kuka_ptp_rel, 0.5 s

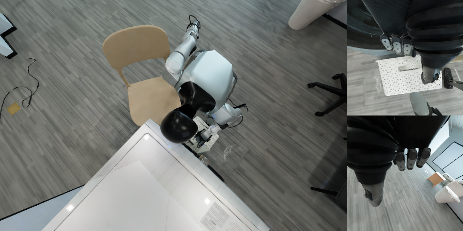R joints 10 -5 -15 69 13 -3 -5, -460 -268 657, -21 35 -91, 78 63 6, 86, tips -17 -67 134, -18 -176 117, 3 -98 80, 17 -99 74, 32 -101 70. L joints -22 35 7 -25 80 2 -62, 36 148 458, -73 12 -67, 65 -14 -74, 61, tips -18 69 136, -14 147 133, 4 95 83, 18 96 80, 32 99 76. Camera 223 48 1355, -19 -15 -97, -58 82 -2

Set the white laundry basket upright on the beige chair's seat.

L: PTP_REL {A1 -3.77, A2 2.27, A3 -0.04, A4 3.67, A5 -2.25, A6 -2.26, A7 -0.57}
L: GRIP(60.4)
